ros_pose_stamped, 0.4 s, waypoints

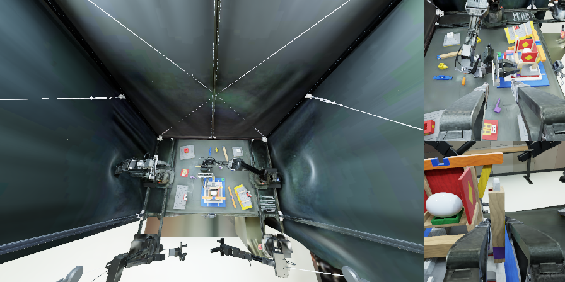R -88 63 117, -100 0 2, 0 100 -4, 15. L 4 305 402, 0 -92 -40, -100 0 1, 26. Camera -180 15 1234, 43 -1 -90, 1 -100 1
right_pose: {position: {x: -0.0881, y: 0.0626, z: 0.1168}, orientation: {x: -0.016, y: -0.698, z: 0.014, w: 0.715}}
right_gripper: {position: 0.0154}
left_pose: {position: {x: 0.0042, y: 0.3047, z: 0.4015}, orientation: {x: 0.593, y: -0.591, z: 0.385, w: 0.388}}
left_gripper: {position: 0.0263}

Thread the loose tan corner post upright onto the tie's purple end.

right_pose: {position: {x: -0.0882, y: 0.0606, z: 0.1262}, orientation: {x: -0.003, y: -0.702, z: 0.007, w: 0.712}}
right_gripper: {position: 0.0000}
left_pose: {position: {x: 0.0046, y: 0.3054, z: 0.4015}, orientation: {x: 0.594, y: -0.590, z: 0.383, w: 0.391}}
left_gripper: {position: 0.0265}
